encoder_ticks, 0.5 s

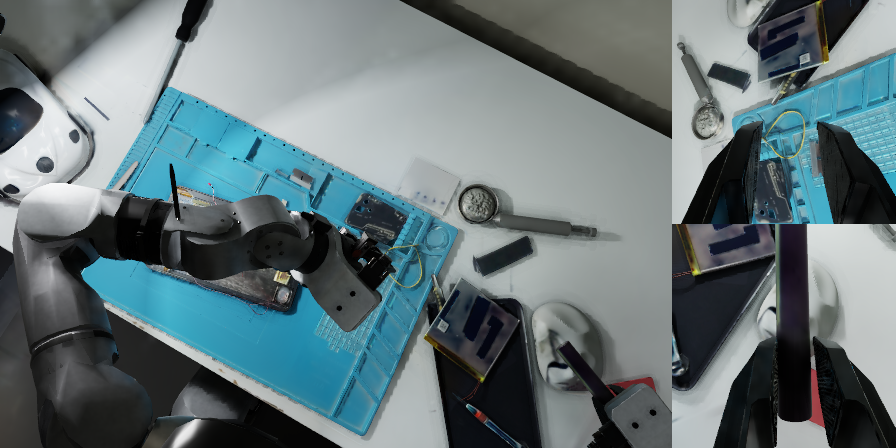R joints -60 -99 89 15 56 -20 50, 255 -283 114, 36 48 -80, 90 -41 16, 18. L joints -64 61 -60 -32 -25 32 -37, 245 -4 130, 16 -68 -72, -88 22 -41, 29. Camera 153 0 861, 17 9 -98, 49 -87 0
1362,925,3061,2220,2689,1817,2612,18,1315,2745,1367,1689,1762,2415,1624,29

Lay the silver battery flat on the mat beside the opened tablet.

1362,925,3061,2220,2689,1817,2612,0,1312,2681,1285,1855,1981,2073,1585,30
